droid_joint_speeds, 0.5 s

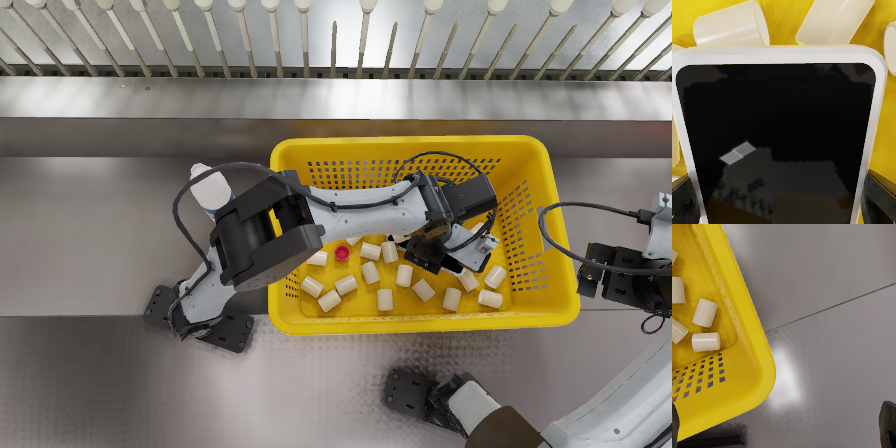R joints -30 78 92 -86 0 -31, 228 -362 275, 26 -14 -96, 1 -99 14, 98. L joints -52 121 89 -40 7 49, 277 -151 58, 11 -33 -94, -97 18 -17, 82. Camera -1 -7 830, 31 7 -95, 32 -95 3

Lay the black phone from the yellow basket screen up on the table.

[0.00, 0.00, 0.00, 0.00, 0.00, 0.00, 0.00, -0.01, 0.12, 0.26, -0.12, -0.01, -0.02, 0.28]
